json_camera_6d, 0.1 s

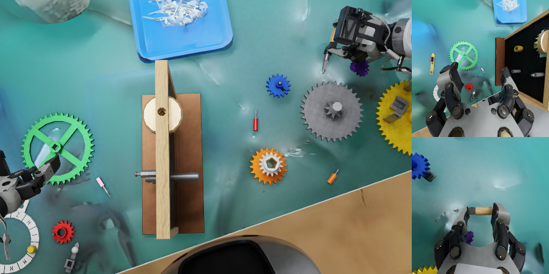R 289 -221 954, -65 -15 74, 26 -97 3, 50. L -296 44 718, 17 -49 86, 97 -8 -24, 85. Camera 946, 0 -18 -98
{"right": {"position": [0.289, -0.221, 0.954], "rotation": [-0.714, -0.207, -0.669, 0.255, -0.967, 0.027], "gripper": 0.050}, "left": {"position": [-0.296, 0.044, 0.718], "rotation": [-0.181, -0.871, -0.457, 0.968, -0.075, -0.240], "gripper": 0.085}}

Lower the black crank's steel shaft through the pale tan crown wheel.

{"right": {"position": [0.289, -0.222, 0.943], "rotation": [-0.714, -0.208, -0.669, 0.256, -0.966, 0.027], "gripper": 0.010}, "left": {"position": [-0.296, 0.044, 0.718], "rotation": [-0.180, -0.871, -0.457, 0.968, -0.074, -0.241], "gripper": 0.086}}
